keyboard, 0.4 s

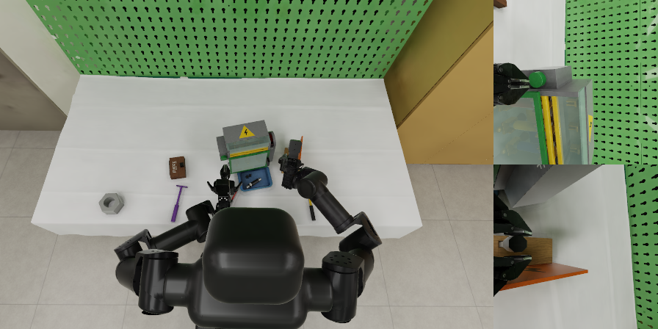R 212 1141 578, 13 69 71, 98 0 -18, 24. L -77 1073 490, -1 18 98, 100 0 1, 0. Camera 1269, 1 90 43, 100 -1 0

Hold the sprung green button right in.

R> r1 x19
